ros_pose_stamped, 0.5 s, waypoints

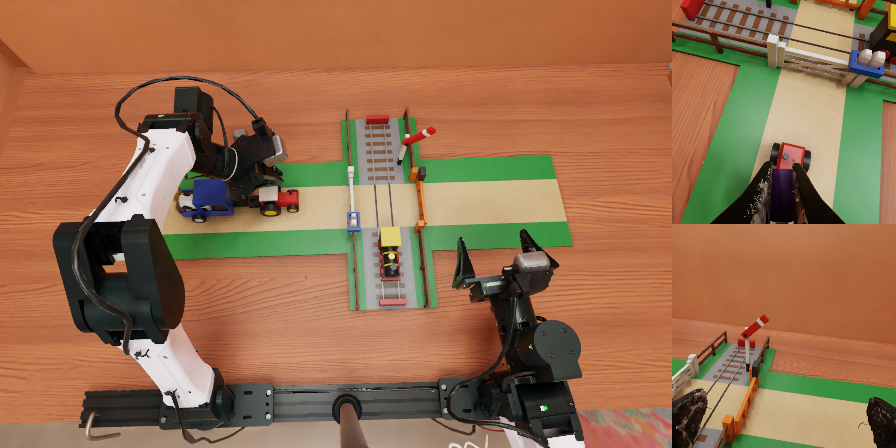R 245 -226 183, 99 9 -5, 9 -99 5, 96. L 405 142 114, 10 -68 -73, -97 -22 7, 14. Camera 61 35 795, 34 -1 -94, -3 -100 0
right_pose: {position: {x: 0.2445, y: -0.2262, z: 0.1826}, orientation: {x: -0.722, y: -0.050, z: -0.690, w: 0.014}}
right_gripper: {position: 0.0961}
left_pose: {position: {x: 0.4051, y: 0.1417, z: 0.1139}, orientation: {x: 0.735, y: -0.570, z: 0.266, w: 0.253}}
left_gripper: {position: 0.0142}

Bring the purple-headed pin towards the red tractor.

right_pose: {position: {x: 0.2445, y: -0.2261, z: 0.1827}, orientation: {x: -0.721, y: -0.049, z: -0.691, w: 0.015}}
left_pose: {position: {x: 0.3092, y: 0.1581, z: 0.1119}, orientation: {x: 0.669, y: -0.630, z: 0.278, w: 0.279}}
left_gripper: {position: 0.0000}
